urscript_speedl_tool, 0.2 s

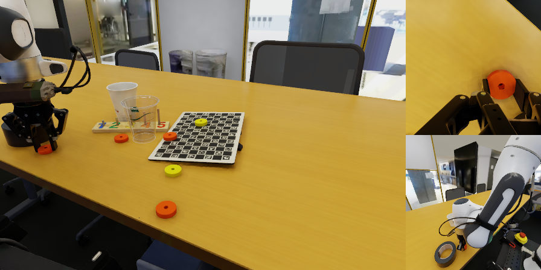R -389 318 588, 1 100 0, -99 1 -14, 35. Camera 332, 0 44 90, 100 1 0

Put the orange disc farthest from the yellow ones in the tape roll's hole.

speedl(in_tool([-0.014, 0.009, -0.218, 0.00, 0.00, 0.00]), a=5)
rq_move(255)
